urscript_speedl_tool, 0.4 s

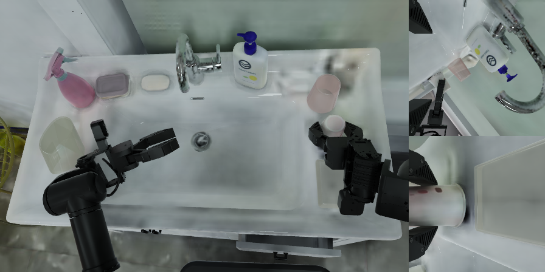R 216 841 328, 3 71 70, -100 0 5, 64. L -178 805 310, 93 7 36, 28 -77 -58, 96. Camera 866, -13 93 35, 99 14 0

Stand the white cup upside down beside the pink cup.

speedl(in_tool([0.000, 0.000, 0.000, -0.01, 0.00, 0.01]), a=5) # right
rq_move(29) # right
speedl(in_tool([0.000, 0.000, 0.000, 0.00, 0.00, 0.00]), a=5) # left
rq_move(29) # left
